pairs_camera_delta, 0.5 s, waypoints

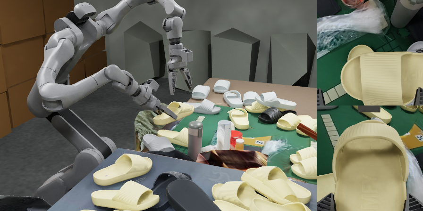R 46 52 1873, 62 49 62, 68 8 -73, 89. L 117 -78 1921, 14 97 21, -76 24 -61, 117. Camera 879, 0 -94 -34

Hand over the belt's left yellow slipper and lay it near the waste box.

R: position x=+11 y=-8 z=+10 rotation rx=-0.8 ry=+1.2 rz=-0.3 grip=-6 | L: position x=-1 y=+7 z=+3 rotation rx=+0.0 ry=-0.5 rz=-0.9 grip=+1
